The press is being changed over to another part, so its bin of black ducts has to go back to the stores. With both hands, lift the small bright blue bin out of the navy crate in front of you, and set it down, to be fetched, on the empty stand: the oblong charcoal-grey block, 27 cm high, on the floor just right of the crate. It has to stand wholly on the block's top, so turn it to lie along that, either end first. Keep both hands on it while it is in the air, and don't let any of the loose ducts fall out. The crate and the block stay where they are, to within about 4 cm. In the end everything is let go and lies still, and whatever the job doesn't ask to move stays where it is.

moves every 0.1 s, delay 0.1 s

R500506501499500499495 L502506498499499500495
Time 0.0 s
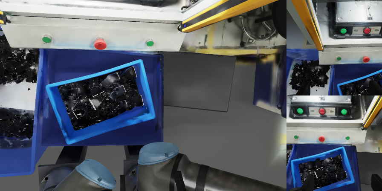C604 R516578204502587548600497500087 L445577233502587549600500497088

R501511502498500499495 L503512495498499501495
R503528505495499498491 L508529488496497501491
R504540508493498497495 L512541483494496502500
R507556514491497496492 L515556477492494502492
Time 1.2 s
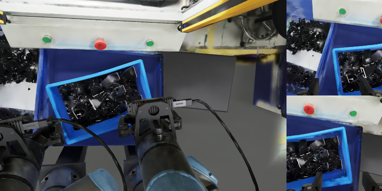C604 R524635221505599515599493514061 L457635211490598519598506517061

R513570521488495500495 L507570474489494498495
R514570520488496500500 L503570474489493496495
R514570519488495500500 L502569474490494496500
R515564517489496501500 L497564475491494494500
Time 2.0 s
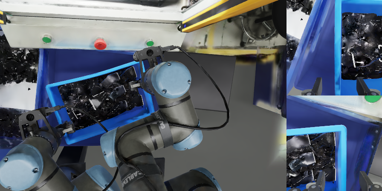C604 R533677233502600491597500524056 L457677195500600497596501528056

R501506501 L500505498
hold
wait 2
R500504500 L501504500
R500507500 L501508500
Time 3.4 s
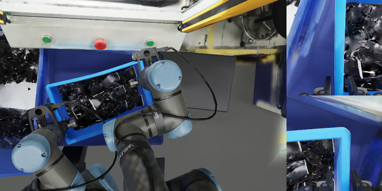C604 R534693233502599490597500525030 L458693193501600495596500529028

hold
hold
hold
R501499500500500500490 L500498500500500500490
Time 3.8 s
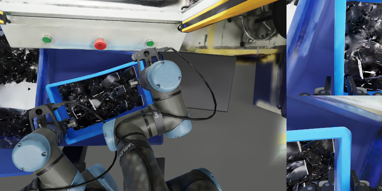C604 R534694233502600490597501525027 L458693193501600495596500529027

R501497500500500500490 L500497500500500500490
R500496500500500500485 L500496501500500500485
R500496500500500500494 L499497501500500500495
R500496501500500500489 L499496501500500500489
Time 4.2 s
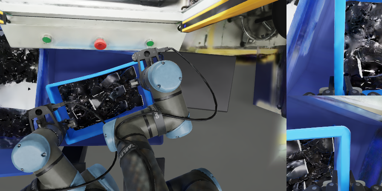C604 R535693232502599490597500525016 L458693193502600495596500529016

R500494501500500500492 L499494501500500501492
R499492502500500500486 L499492502501500501486
R499491501500500500486 L499492502501500501486
R499485501500500500486 L498485502501500500485
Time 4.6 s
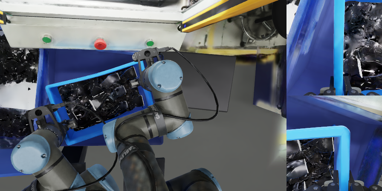C604 R535691232502599489597500525014 L458691193501600495596500529015

R499479501 L498478502
R499466501 L497465503
R499459500 L497458502
R498449500 L496449503
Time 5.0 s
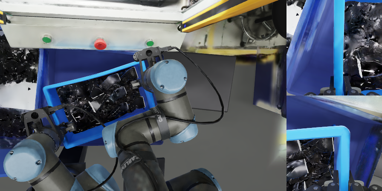C604 R535680232502599489597500525014 L458680193502600495596500528014

R498446500501501500490 L496446502
R499450500 L497450503
R500457500 L498456502500501501490
R501472501 L499471502
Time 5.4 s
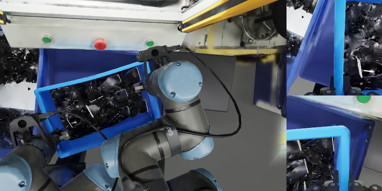C604 R534664232502599490597500524014 L458664193502600495596500528015

R501480501 L500479502
R501492501 L500491501
R501495501 L500495502
hold
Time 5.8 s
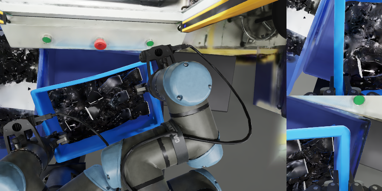C604 R535658232503599490597500524014 L458657193501600495596500528015

hold
L499498501
L499499501
L499499501
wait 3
R501496500 L500495501
R502491500 L501491501
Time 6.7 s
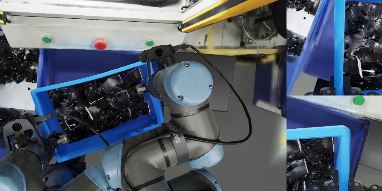C604 R535657232502599490597500524014 L458657194501600495596500528015

R509482500500501500490 L507482501
R515476500 L513476502500501500490
R529474500500503500490 L526473505500502500490
R539475500 L535475506500503500490
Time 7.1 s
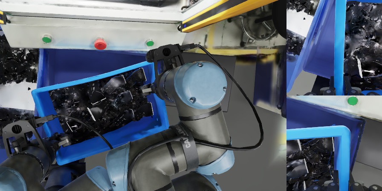C604 R539650232502599490597501523014 L462649195501600495596501527015

R553480500500504500490 L548481508500504499490
R558483500500504500490 L554484509500504500490
R564489500500504500490 L559490509500504500490
R563492501500503499490 L559492509500504500490
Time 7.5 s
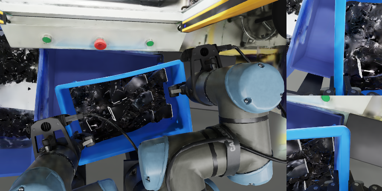C604 R560643231501600490598501518014 L481643198500600496598501522015

R563495500500503500490 L559495509500504499490
R564496501500504499490 L559495510499504500490
R564498501500504500490 L560497510499503500490
R564499501499504500490 L560499510499503500490
